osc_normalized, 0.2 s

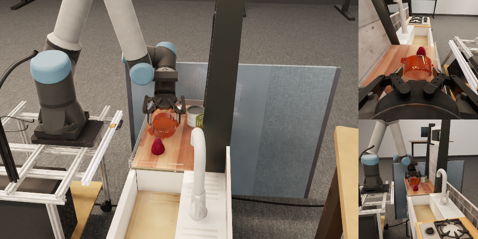R 341 31 42, 7 -80 -60, -100 -9 1, 85. Camera 490 -933 668, -9 84 -53, 99 10 0

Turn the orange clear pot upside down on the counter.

[0.000, 0.005, 0.019, 0.000, 0.000, 0.000, -0.04]
